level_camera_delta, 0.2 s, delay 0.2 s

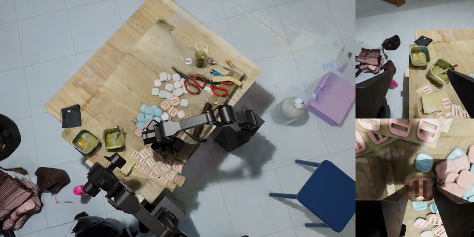R -69 1415 209, -7 100 3, -80 -8 59, 35. L -332 1217 61, -59 64 50, 66 2 75, 86. Camera 1491, -1 98 21, 100 1 0

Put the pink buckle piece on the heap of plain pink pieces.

R435517558495513502498 L500500500500500500501
